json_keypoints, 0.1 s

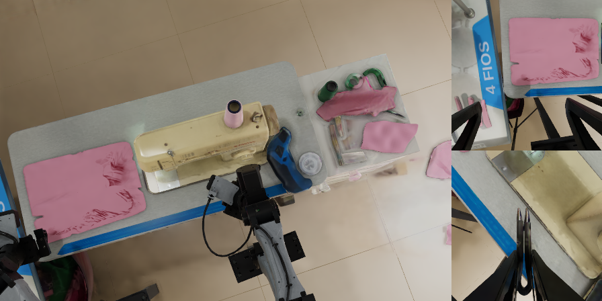R 203 -185 89, 37 33 -87, 73 -68 5, 18. L 268 331 222, 39 -4 -92, -9 -100 1, 98. Camera 95 -140 1487, 16 -6 -99, -36 -93 0
{"right": {"points": [158.7, -224.6, 192.9, 188.9, -172.1, 87.5, 216.9, -198.3, 89.5]}, "left": {"points": [221.2, 336.2, 332.3, 262.4, 272.1, 222.4, 273.6, 389.8, 221.6]}}

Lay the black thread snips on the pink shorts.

{"right": {"points": [168.6, -188.4, 190.5, 207.1, -144.0, 85.4, 221.0, -158.5, 86.3]}, "left": {"points": [221.2, 336.1, 332.3, 262.5, 271.9, 222.5, 273.7, 389.5, 221.5]}}
